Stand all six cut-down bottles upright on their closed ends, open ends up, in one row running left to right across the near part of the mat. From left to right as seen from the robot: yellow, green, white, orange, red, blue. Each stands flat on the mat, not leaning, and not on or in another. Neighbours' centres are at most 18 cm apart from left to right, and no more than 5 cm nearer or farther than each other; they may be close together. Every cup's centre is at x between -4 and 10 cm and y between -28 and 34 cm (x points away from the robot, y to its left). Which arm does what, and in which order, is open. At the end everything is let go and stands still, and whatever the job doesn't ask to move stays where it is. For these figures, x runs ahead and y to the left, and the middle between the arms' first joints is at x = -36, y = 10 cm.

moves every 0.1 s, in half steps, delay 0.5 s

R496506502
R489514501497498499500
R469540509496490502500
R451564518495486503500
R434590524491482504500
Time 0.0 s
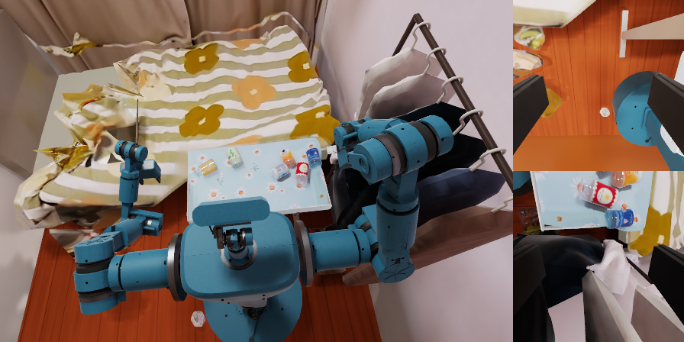C562 R571739397495596529490471595072e571609327 L370799399501600504599498511072e369775343

R421604531491478504500
R422610532491476504500
R425612533491476504500
R429612533492478506500
R432612534492478506500
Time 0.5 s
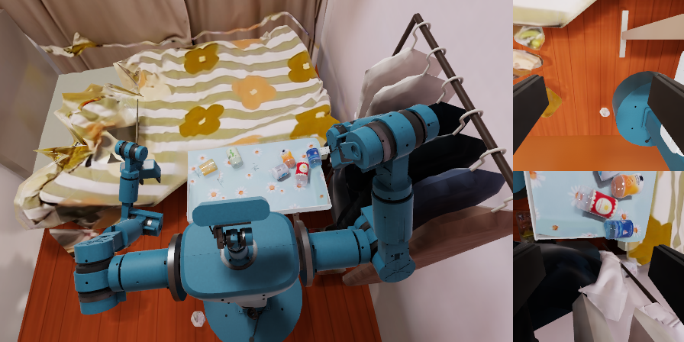C562 R563748402491596527484472595072e569613338 L370799399501600504599498511072e369775343

R435610535492478506500
R437610536495478507500
R447596529495480507500
R457580522494484505500
R472550512496492502500
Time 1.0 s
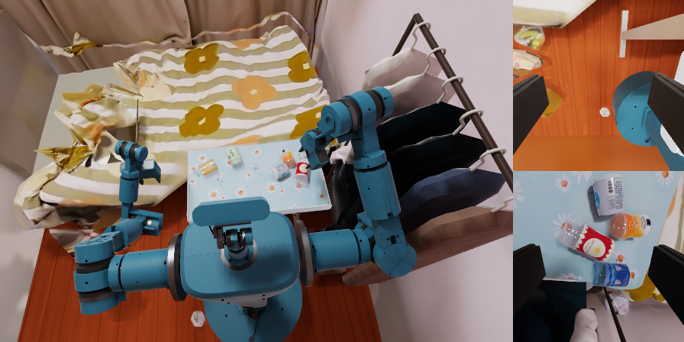C562 R544776413481596519466475591072e563633367 L370799399501600504599498511072e369775343

R487526500498496501500
R492510497e505510506
R495504494
R496502493
R497502495
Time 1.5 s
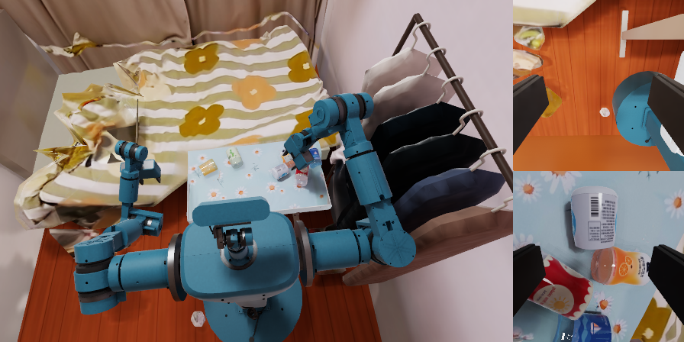C562 R531799423473596513452476584072e564656385 L370799399501600504599498511072e369775343

R496502493
R496502493
R497502495
R497502495
R496502493
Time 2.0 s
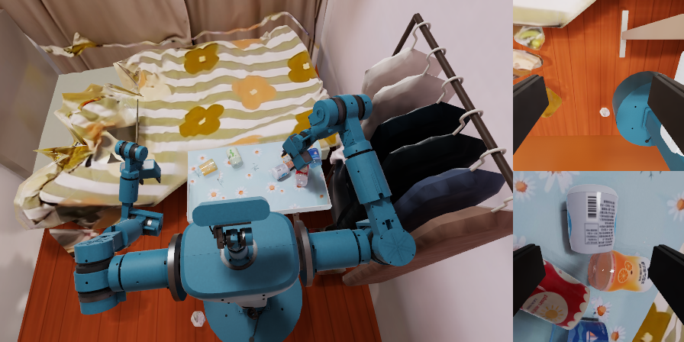C562 R530801424473595512451475584072e564659387 L370799399501600504599498511072e369775343

R496502493
R496500497
R498500496
R498502496
R498502496
R495506494
R493512490497500499500
R487532488
R482550491496500500500
R482566496
R484574504
R486568503
R487558500
R490534498
R494518496
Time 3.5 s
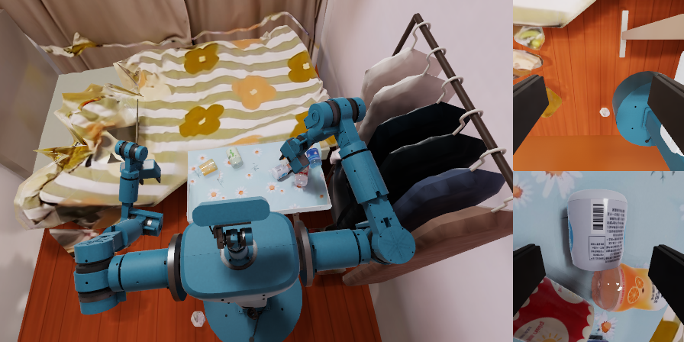C562 R528809423473596510451477584072e562665389 L370799399501600504599498511072e369775343

R496508496500500500495
R498502496500500500495
R498500496498500501495
R498500496498500501495
R498502496500500500495
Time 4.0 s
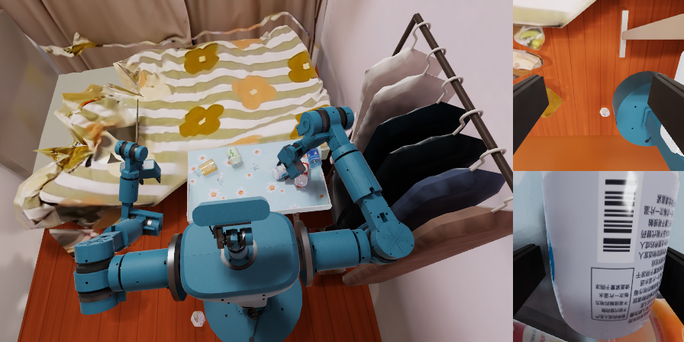C562 R525823424473596509451478584072e558678393 L370799399501600504599498511072e369775343

R496502497499500498495
R496500497499500498495
R497500495500498500495
R497502495498498501495
R498502496498500501495
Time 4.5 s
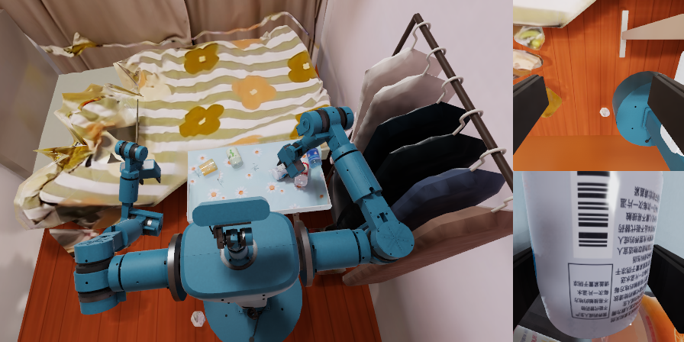C562 R525822425473596511452477584063e558678393 L370799399501600504599498511072e369775343

R498500496500500500495
R497490495500500500508
R496480497
R496452497
R496428497
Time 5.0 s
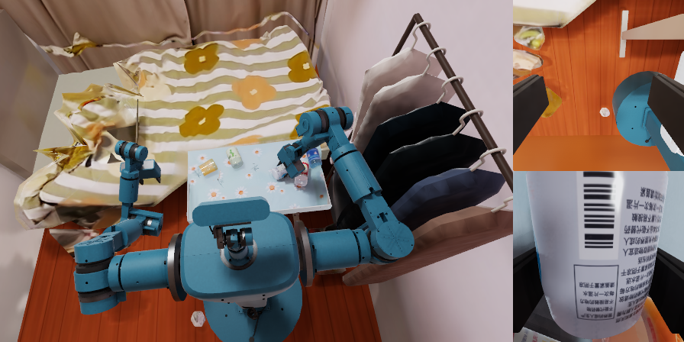C562 R525823425473596510451477584058e558678393 L370799399501600504599498511072e369775343

R497442499
R497466499
R498486496
R498496496
R498500496
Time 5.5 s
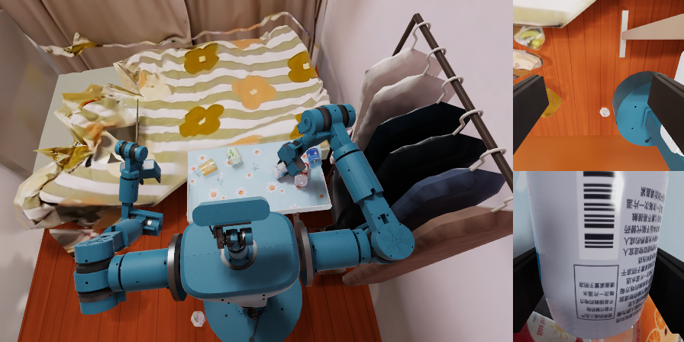C562 R525816424473596510451477584058e559674392 L370799399501600504599498511072e369775343

R498502496
R496502496
R497500495
R498500496
R498502496
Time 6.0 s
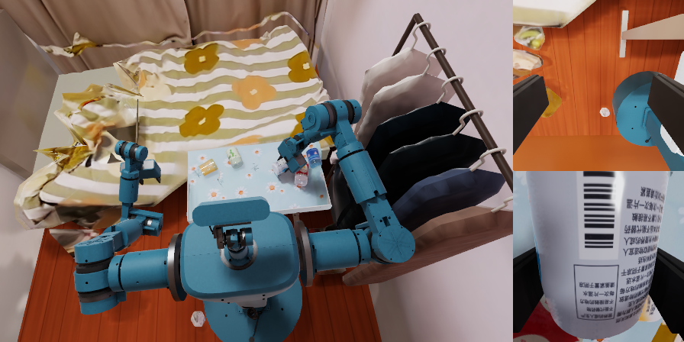C562 R525809425473596511451477584058e560667390 L370799399501600504599498511072e369775343

R498500496
R498500496
R496500497
R496502497
R497502495
R495500494501496502500
R495500494504492503500
R487498491517474507500
R478496487529458512500
R470496477540444513500
R464496473549434513500
R459498467555432511500
R457498468558436509500
R448500463561438505500
R441500463563438504500e485564514
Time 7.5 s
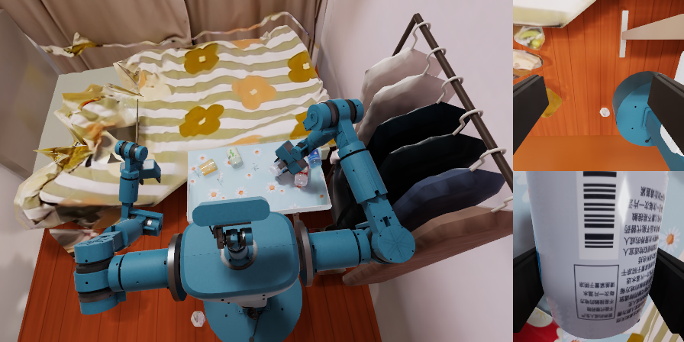C562 R521808424462591520435459565058e560667390 L370799399501600504599498511072e369775343

R435500459564442503500e505570518
R433496464565446505500
R422500456567448504500
R416500453570450505500e484584504
R413504452568454506500e497584504
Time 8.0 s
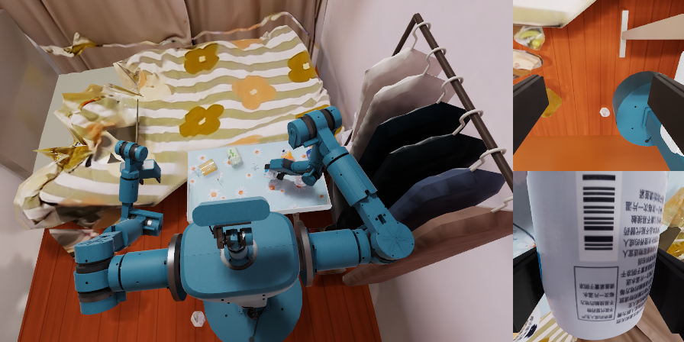C562 R508805418437570535423438485058e548677390 L370799399501600504599498511072e369775343

R418504461566462507500
R436520465550474506500
R453532470531484504500e516572501
R476540483514492502500e543560510
R495542498
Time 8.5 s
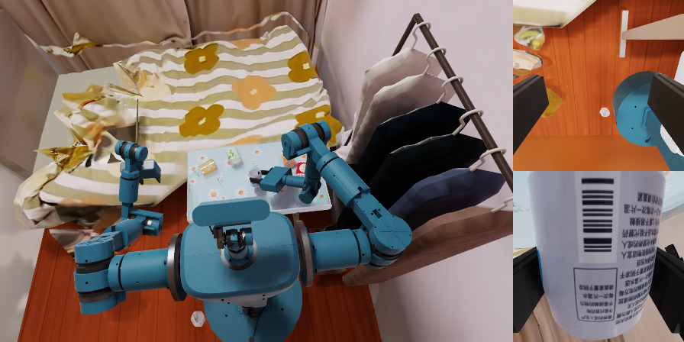C562 R490804409419545536447466422058e544695391 L370799399501600504599498511072e369775343

R499538498
R497532495e538538505
R498520496e547528510
R501508502
R497504499
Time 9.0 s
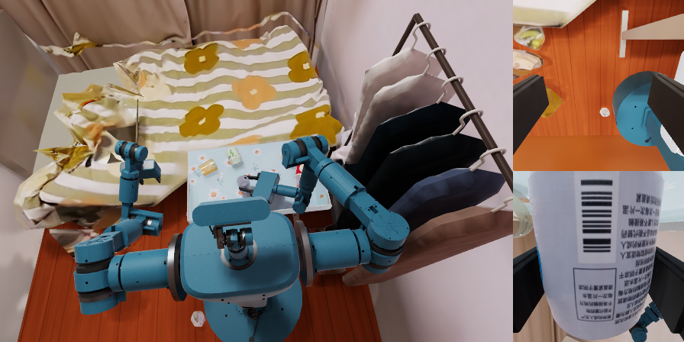C562 R476809403409527532467500406058e547715391 L370799399501600504599498511072e369775343

R496502497e513506503
Re513506503
hold
R498500496
R498500496
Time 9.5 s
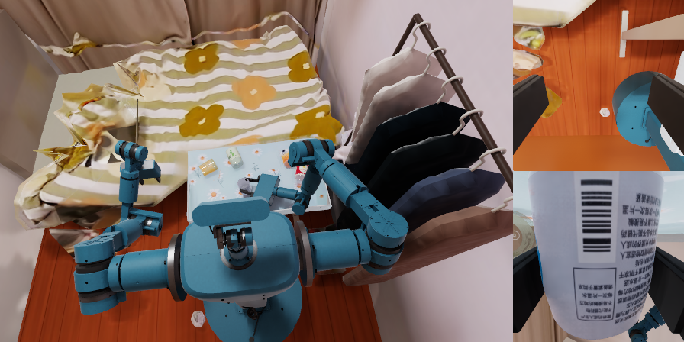C562 R476815403409527532466500406058e553721392 L370799399501600504599498511072e369775343

hold
R497500499503500501515
R497502499503500501515
R498502496500498500507
hold
hold
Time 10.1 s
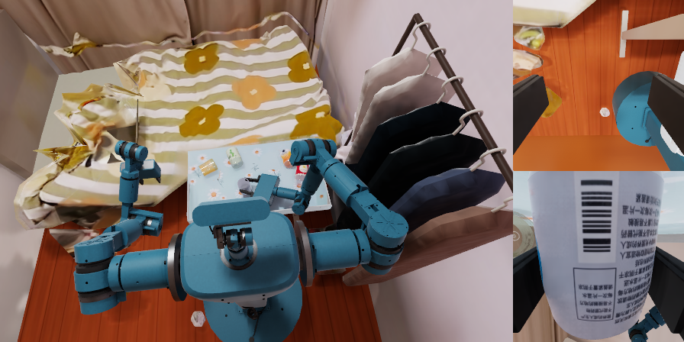C562 R476815403409527532466500406058e555722393 L370799399501600504599498511072e369775343

hold
R500494500
R500488500
R500464500e533472512
R500442500e543452519
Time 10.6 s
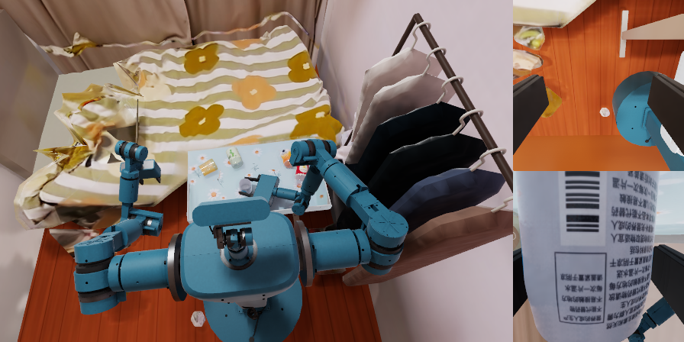C562 R475815402409527532467501406072e555722393 L370799399501600504599498511072e369775343

R509422509498502496500
R513414507498502492500
R541430520496502475500e524364508
R571450529493502459500e529338495
R598468549487514448500
R614486557485522438500
R607492561481528445500
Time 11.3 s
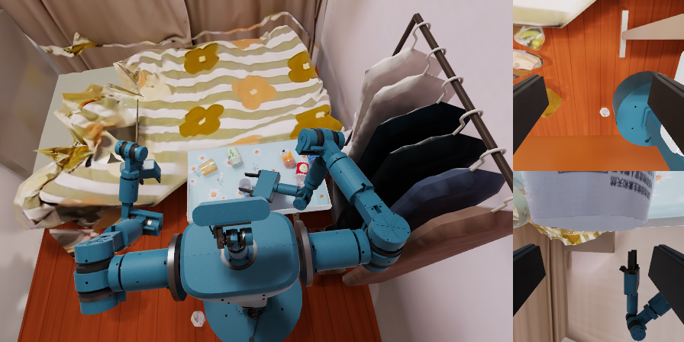C562 R477802402410529532467501406072e560708395 L370799399501600504599498511072e369775343

R598494565480534452500e455398442
R585502567475538463500e473436460
R570502568471540474500
R562506565468540480500
R553508565467538488500
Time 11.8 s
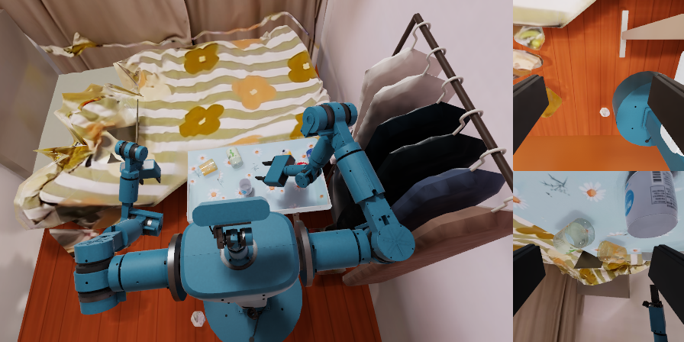C562 R500795413436569535456505410072e558670390 L370799399501600504599498511072e369775343

R547512566464536491500
R543514563461536493500
R538514562462534495500
R534516559462530495500
R527516549467524496500
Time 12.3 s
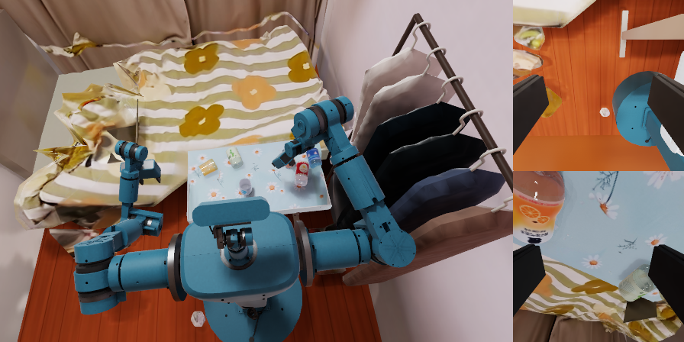C562 R520797427469591529431499428072e550656381 L370799399501600504599498511072e369775343

R520514539474518497500e530596534
R512510523483510497500e522568521
R506508513493506499500
R502504504
hold
